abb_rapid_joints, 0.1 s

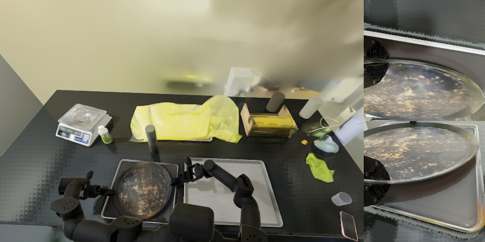R joints -65 -18 83 -63 -133 53 -15, 392 126 26, -17 72 -67, 16 -65 -74, 5. L joints -37 78 -60 -54 70 59 -72, 286 518 26, 19 -72 -67, 17 -65 74, 4. Camera -42 39 1235, 65 4 -76, 9 -100 2
T_ROB_R: MoveAbsJ [-64.8,-17.5,83.5,-63.1,-132.9,53.2,-15.1], vmax, fine, tool0;
T_ROB_R: g_MoveTo 4.5;
T_ROB_L: MoveAbsJ [-37.1,78.1,-59.8,-54.3,70.1,59.1,-71.5], vmax, fine, tool0;
T_ROB_L: g_MoveTo 4.3;

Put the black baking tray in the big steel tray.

T_ROB_R: MoveAbsJ [-64.7,-16.8,83.7,-62.5,-132.4,53.2,-14.3], vmax, fine, tool0;
T_ROB_R: g_MoveTo 0.0;
T_ROB_L: MoveAbsJ [-37.1,77.7,-59.8,-53.9,70.0,58.8,-71.8], vmax, fine, tool0;
T_ROB_L: g_MoveTo 0.0;
